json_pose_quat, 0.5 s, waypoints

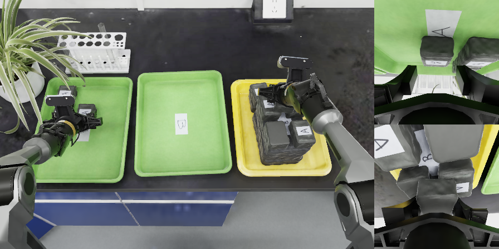R 474 -251 156, 55 -7 -83, 12 99 -1, 53. L 454 343 62, 74 1 -67, -4 100 -3, 62. Camera -25 6 896, 48 1 -88, 2 -100 -1
{"right": {"position": [0.474, -0.251, 0.156], "rotation": [0.291, 0.056, 0.955, -0.020], "gripper": 0.053}, "left": {"position": [0.454, 0.343, 0.062], "rotation": [0.404, -0.025, 0.915, -0.003], "gripper": 0.062}}

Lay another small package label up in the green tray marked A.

{"right": {"position": [0.485, -0.215, 0.200], "rotation": [0.283, 0.109, 0.950, 0.066], "gripper": 0.012}, "left": {"position": [0.455, 0.341, 0.079], "rotation": [0.357, -0.220, 0.906, -0.051], "gripper": 0.064}}
